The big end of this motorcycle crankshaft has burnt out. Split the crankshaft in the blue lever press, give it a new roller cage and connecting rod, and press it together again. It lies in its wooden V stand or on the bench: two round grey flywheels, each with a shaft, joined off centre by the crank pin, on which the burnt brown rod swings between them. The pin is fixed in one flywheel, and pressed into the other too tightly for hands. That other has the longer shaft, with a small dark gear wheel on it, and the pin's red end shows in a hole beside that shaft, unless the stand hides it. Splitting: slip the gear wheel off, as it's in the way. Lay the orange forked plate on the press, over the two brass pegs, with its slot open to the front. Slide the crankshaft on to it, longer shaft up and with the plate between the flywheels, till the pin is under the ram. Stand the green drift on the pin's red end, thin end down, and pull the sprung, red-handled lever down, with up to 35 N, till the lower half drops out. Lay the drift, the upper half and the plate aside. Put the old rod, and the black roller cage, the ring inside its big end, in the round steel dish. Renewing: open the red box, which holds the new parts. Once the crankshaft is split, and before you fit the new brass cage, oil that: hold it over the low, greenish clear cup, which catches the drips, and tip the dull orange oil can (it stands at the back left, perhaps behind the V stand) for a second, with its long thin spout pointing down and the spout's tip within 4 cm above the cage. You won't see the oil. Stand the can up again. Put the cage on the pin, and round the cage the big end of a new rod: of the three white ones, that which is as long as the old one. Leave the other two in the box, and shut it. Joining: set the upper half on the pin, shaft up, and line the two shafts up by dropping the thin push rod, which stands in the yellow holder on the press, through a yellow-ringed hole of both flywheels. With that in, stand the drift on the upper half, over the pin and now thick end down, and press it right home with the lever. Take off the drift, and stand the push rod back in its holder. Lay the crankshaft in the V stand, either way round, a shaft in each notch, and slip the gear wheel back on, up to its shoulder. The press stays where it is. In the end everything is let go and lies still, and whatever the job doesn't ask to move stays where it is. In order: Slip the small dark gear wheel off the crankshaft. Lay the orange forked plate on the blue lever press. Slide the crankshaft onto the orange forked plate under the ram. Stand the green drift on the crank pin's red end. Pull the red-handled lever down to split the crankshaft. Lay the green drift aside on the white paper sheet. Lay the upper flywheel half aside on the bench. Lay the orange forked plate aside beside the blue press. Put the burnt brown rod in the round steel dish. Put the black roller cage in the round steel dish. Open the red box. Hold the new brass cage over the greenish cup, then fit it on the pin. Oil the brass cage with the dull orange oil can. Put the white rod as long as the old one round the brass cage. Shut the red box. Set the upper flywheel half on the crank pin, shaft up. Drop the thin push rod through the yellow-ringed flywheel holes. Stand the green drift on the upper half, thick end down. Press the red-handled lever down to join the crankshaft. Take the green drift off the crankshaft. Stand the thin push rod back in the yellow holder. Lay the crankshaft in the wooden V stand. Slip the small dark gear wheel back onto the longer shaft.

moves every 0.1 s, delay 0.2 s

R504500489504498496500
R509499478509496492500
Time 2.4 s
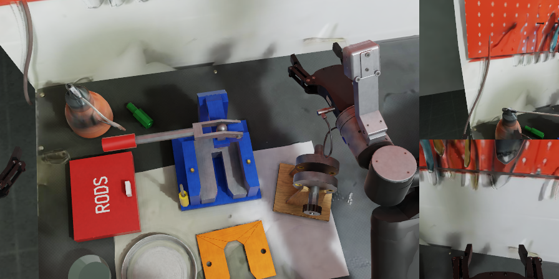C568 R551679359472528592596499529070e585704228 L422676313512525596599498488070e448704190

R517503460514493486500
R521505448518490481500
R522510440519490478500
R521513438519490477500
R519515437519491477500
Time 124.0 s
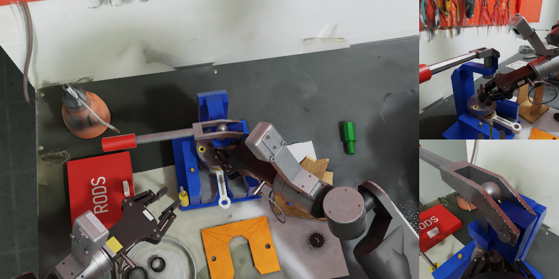C568 R507701326426536557561499579016e606697228 L490698300569524568570500428024e393641210

R500506499
R500503500
R500503500
R500503500
R500503500
R500503500
hold
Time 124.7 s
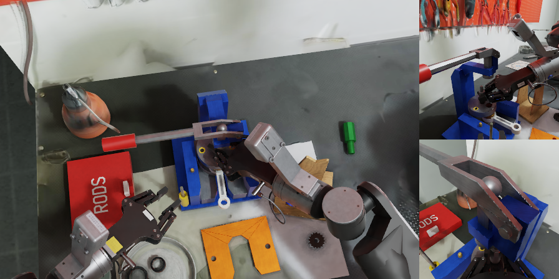C568 R507702326427537557561499579016e606697228 L490698300569524568570500428024e393641211

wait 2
L506502505
L512504511
L515504513
L513504512
L507503506501500500476
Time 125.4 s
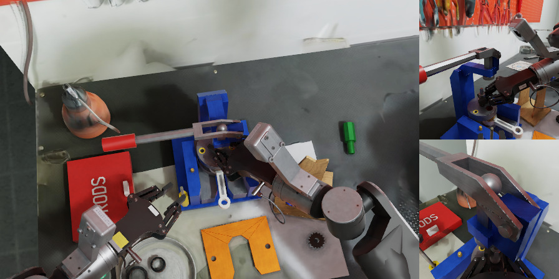C568 R507703326427538556561500579016e606697228 L494699303569524568570500429024e394642215

L503502502500500500476
L501501501500500500487
hold
hold
hold
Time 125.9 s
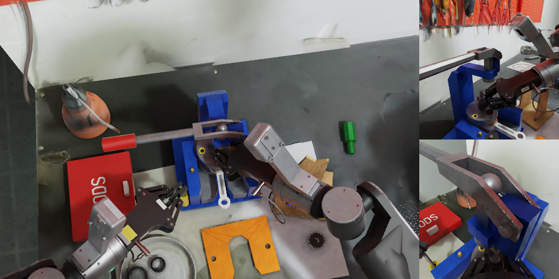C568 R507703326427538556561500579016e606697228 L495700305569523568570500429004e395643218

R500500500500500500514
R500500500500500500513
R500500499500500500510
hold
hold
hold
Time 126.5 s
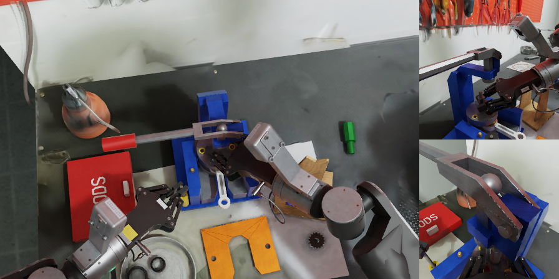C568 R507703326427538556561500579028e606697228 L496700305569523568570501429004e395643218

hold
L500490499
L500479499
R509496494 L500470504500502500496
R518491487 L501468509
R527487486502500503500 L506469524
R530484488505500506500 L511473534500500499496
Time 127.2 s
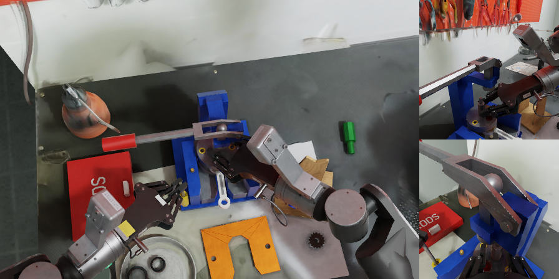C568 R511701323426537556561500579028e609696224 L496692306570525567569500427004e395641219

R536483491507500510505 L518481538
R539481491509500512505 L520487539503500499496e514510533
R533489494507501509500 L515497528e512513524
R524496496504500506500 L509504517501499500496
R512499499502500503500 L504504507
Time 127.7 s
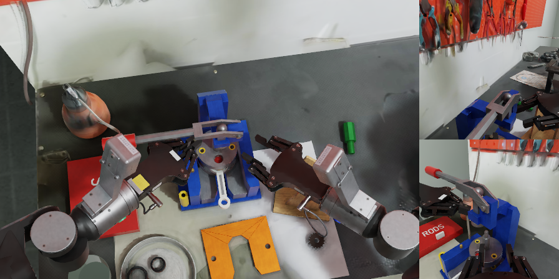C568 R526689318421515559560499580032e617691211 L503685323570523567569500428004e398640228

R506502501 L502499502
R502501500 L500498501
L500498501
L499498501
L499498501
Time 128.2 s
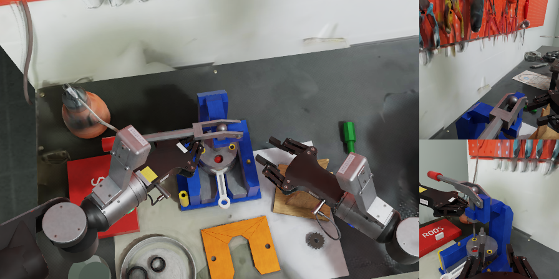C568 R529689318420512559560500580032e618689207 L504686324570524567569500428004e400642232

L499498501
L499498501
L499498501
L499498501
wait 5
L499502498498500501496
L498504496497500502496
L499503498
L500503499
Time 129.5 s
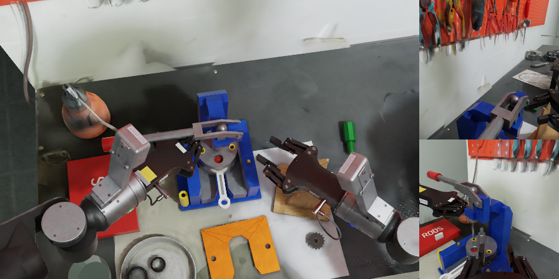C568 R529689318420512559560500580032e618689207 L503687324569526567570499428004e400642231

L501504501
L503503502
L503504501
L503505500
L502505499
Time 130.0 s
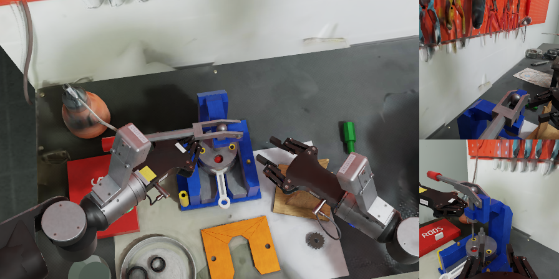C568 R529689318421512559560500580032e618689207 L503687325569526567570500428004e400642232

L501505499
L500504499
L500504499
L500504500
L500504500
L500504499
L500504499
L500504499
L500504499
L500504499
L500503499
L500502500
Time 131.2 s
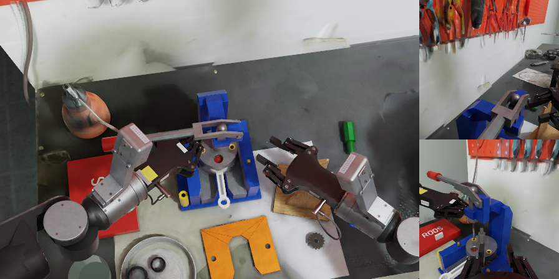C568 R529689318421512559560500580032e618689207 L504688325569526567569500428004e400642232

L501499501
hold
L501498500
L501497500
L501497500
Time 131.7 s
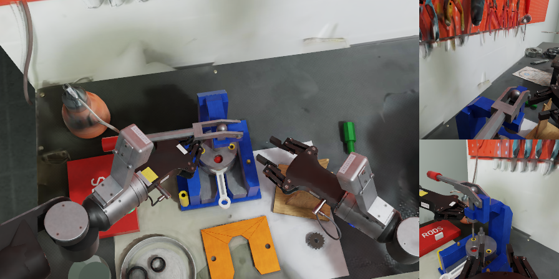C568 R529689318421512559560500580032e618689207 L504689324569527567570499428004e401643232

L501497500
L500506500
L500515501
L500522500
L500523500
L500519500
L500515500
L500508500
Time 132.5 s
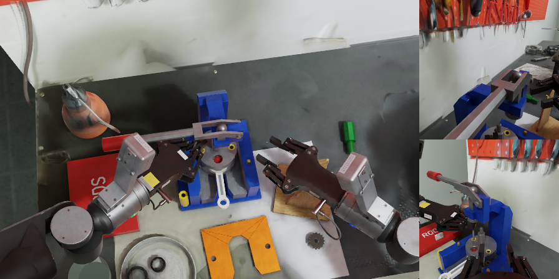C568 R529689318421512559560500580032e618689207 L504698325569527567569500428004e402646234

L500503500
hold
hold
R507496492507497499500 L500500501500500500516
R514492484514494498500 L500500501500500500516
R524496475522494494500 L501499500500500500513
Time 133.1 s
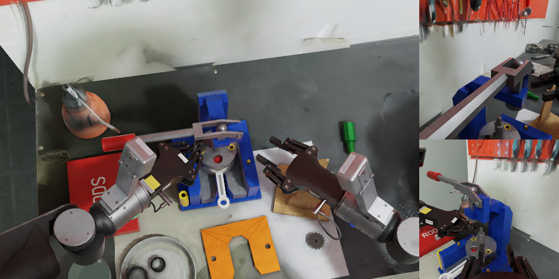C568 R530687317419509558558496581032e619688204 L504700325569527567570500428006e402647234

R530498469528494491500
R531507470526497487500 L492496491
R530511474524499485500 L482492482
R528514478523501482500 L478482475498500503500
R529518483523503479500 L482473470497500507500
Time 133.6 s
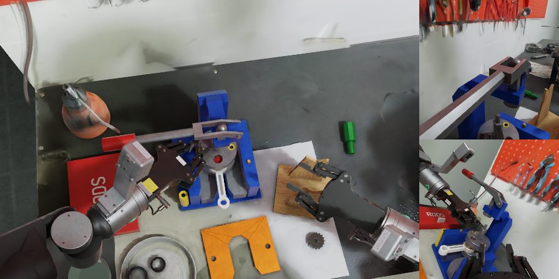C568 R543686303414497551544448573032e621682193 L500700321569527567569499428019e400644229

R528520489521504477500 L484453469493502512500
R528522494520505474500 L482441469489503516500
R526521500518505473500 L480431481490505517492e492477470
R525520505515506472500 L479436489490506516492e498482491
R523518511513505470500 L477447502491505514495
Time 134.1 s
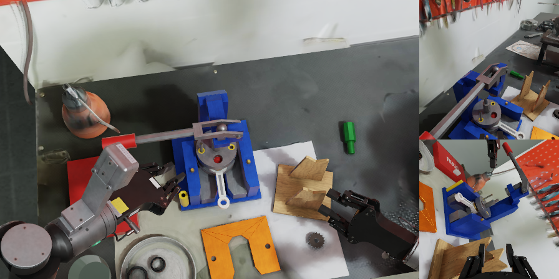C568 R557699297420517557511410542032e615682182 L491681305562557554566500425017e394633215

R521516515512503469500 L475457510493505512500
R519515520510501469500 L473469518494504509500
R517514524508500469500 L470477524496503507500
R514513527506498467500 L473487524498502503500
R511512528504496467500 L478494521
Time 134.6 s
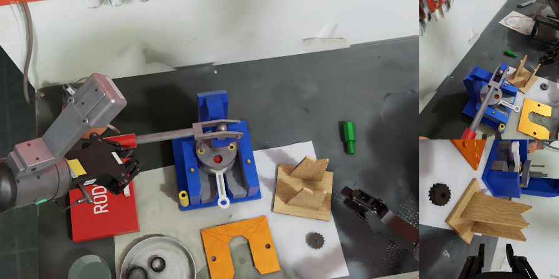C568 R570711305442548566458413526032e611686185 L477664308553576538558500419012e395625217

R509510530502494467500 L488498512
R508509531500492467500 L497498504
R507508532498490467500 L501498500
R506507532497489467500 L501498500
R504504529495487469500 L501498500
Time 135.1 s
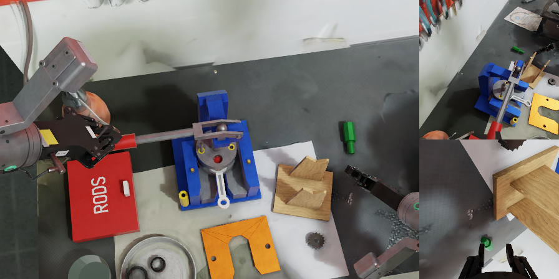C568 R577720319474574562413455518032e621685206 L471663314553576538558500419012e395623219

R502504526493485472500
R501500521495488479500
R498497516496492486500e504481539 Le501493500
R497497508498496494500e506484522 Le501493500
R502496506501499497500
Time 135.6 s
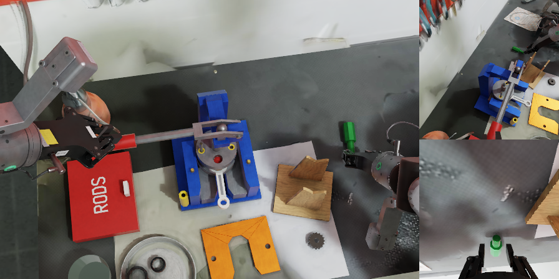C568 R578724329498587549400498500032e627679232 L472663313553576537558500418012e395623219

hold
R498500500
hold
hold
R498500500
R498500500
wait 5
R499508504
R499516509
R500519509e501495507
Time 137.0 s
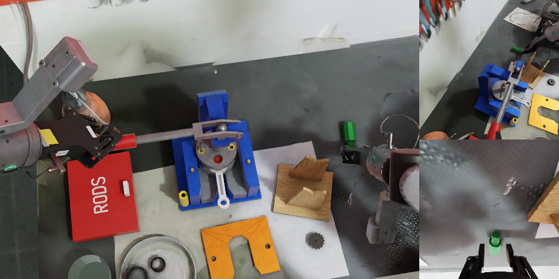C568 R578723331500586551400500499032e628676237 L471663314553576538558500419012e396622219

R500516508e503492508
R505508506500500499473
R503503502500500500473
R503500500500500499485
R504500500500500499492
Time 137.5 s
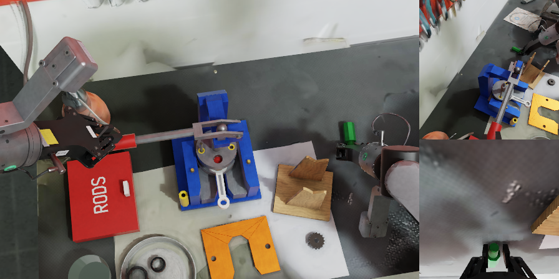C568 R577730334499586550400499499014e627675239 L471663314553576538558500419012e396622219

R503500500500500500492
R503500500500500500492
R503500500
R503500500
R503500500
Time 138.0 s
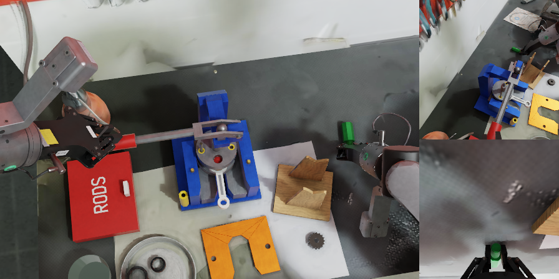C568 R578730334498586550400499499014e627675239 L471663314553576538558500419012e396622219

R503500500
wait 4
R500490500
R499479500
R487475504501504505490
R477478506501507510490e498495512
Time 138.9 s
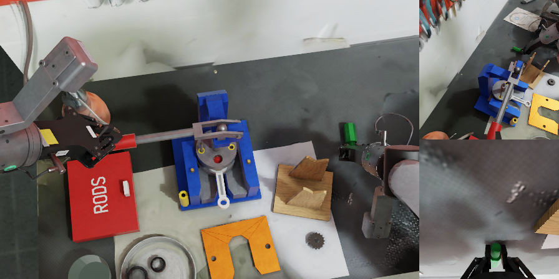C568 R578727333499587549400500499014e627675240 L471663314553576538558500419012e396622219

R459480507500511519490e494498515
R454477508499515523490
R452476508496516526490
R453476507494516528490e490503515
R460477507491516528490e495495514
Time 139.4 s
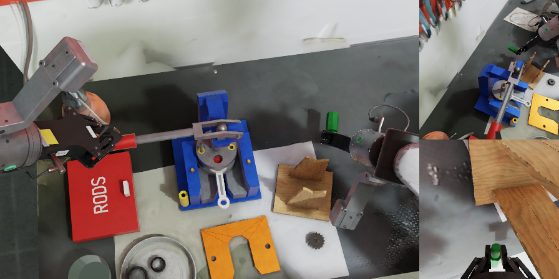C568 R560717335482586548408468523014e624675245 L471663314553576538558500419012e396622219

R468478505489514525490
R473478504487515524490
R473478501486516525490e496498509
R476479499484517523490e501493508
R482481497483517520490
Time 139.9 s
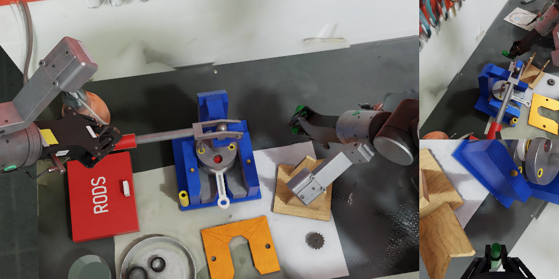C568 R542706336453580538444440558014e619677250 L471663314553576538558500419012e396622219

R481481495483517520490
R479482492482518520490e501499500
R480485489482519519490e505497497
R484486487483520516490
R480488484484521517490
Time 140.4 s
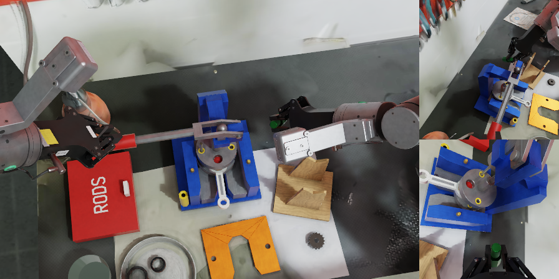C568 R533697333438572531490454588014e618678250 L471663314553576538558500419012e396622219

R476489482485522518490
R476492479486521518490e487525479
R475493478488521518490e479531474
R478497480490519516490
R477498481492515516490
